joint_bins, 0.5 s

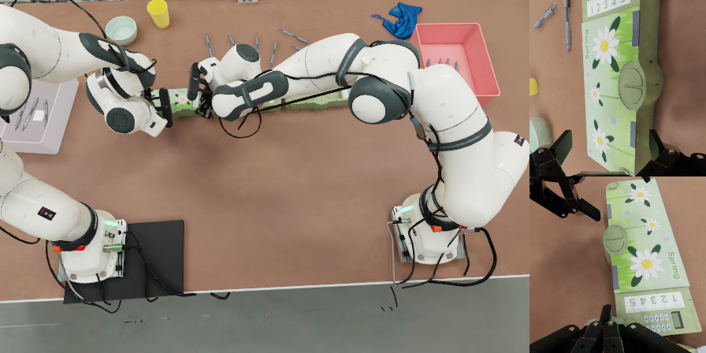R joints 46 55 15 -84 20 164 -51, 408 197 48, 3 54 -84, 100 -7 -1, 0. L joints -29 11 5 -149 133 157 -66, 439 358 64, 63 4 -77, -77 -1 -63, 88. Camera -247 -3 1105, 35 -2 -94, -5 -100 0

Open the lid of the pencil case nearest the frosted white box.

118 120 133 134 126 109 118 1 127 128 129 128 128 128 128 254
